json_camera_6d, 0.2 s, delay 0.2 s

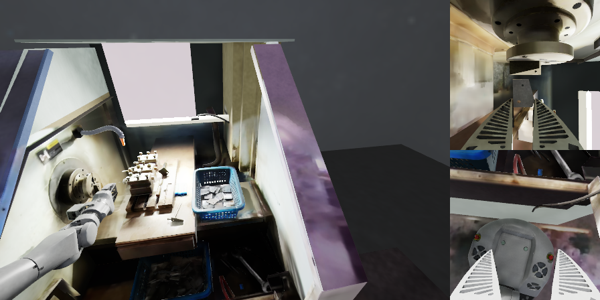R 92 665 555, -5 75 66, 96 -14 23, 119. L -532 187 867, -24 -23 94, -5 -97 -24, 38. Base. Camera 647, -1 -87 -50
{"right": {"position": [0.092, 0.665, 0.555], "rotation": [-0.263, -0.649, 0.714, 0.963, -0.136, 0.231], "gripper": 0.119}, "left": {"position": [-0.532, 0.187, 0.867], "rotation": [-0.970, 0.102, -0.221, -0.046, -0.969, -0.243], "gripper": 0.038}, "base": [0.000, 0.000, 0.000]}

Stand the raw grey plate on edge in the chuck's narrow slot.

{"right": {"position": [0.092, 0.665, 0.555], "rotation": [-0.263, -0.649, 0.714, 0.963, -0.136, 0.231], "gripper": 0.119}, "left": {"position": [-0.532, 0.186, 0.867], "rotation": [-0.976, 0.092, -0.195, -0.042, -0.967, -0.250], "gripper": 0.025}, "base": [0.000, 0.000, 0.000]}
